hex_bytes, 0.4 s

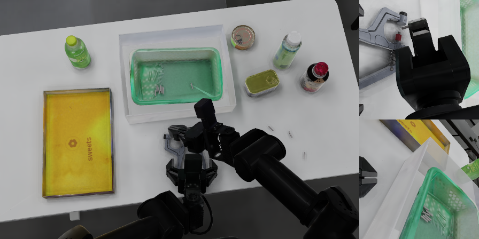R -18 1328 339, -75 57 33, 61 42 67, 3. L 36 1355 259, 1 64 77, 100 0 -1, 105. Camera 1368, 0 96 27, 100 0 0

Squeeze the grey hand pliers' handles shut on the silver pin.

7D3813823800800800FFF7E07FF80D80080080000C
